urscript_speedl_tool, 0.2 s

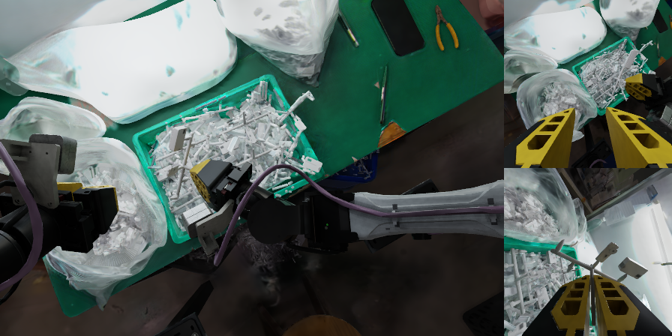R -92 538 81, -85 24 47, 3 -87 50, 4. L -221 442 41, 16 85 50, 99 -14 -9, 41. Camera 749, 0 99 17, 100 0 0

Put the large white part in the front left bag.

speedl(in_tool([0.046, -0.018, 0.029, 0.03, 0.24, -0.21]), a=5) # right
rq_move(255) # right
speedl(in_tool([0.022, 0.031, 0.021, -0.11, 0.01, 0.12]), a=5) # left
rq_move(148) # left
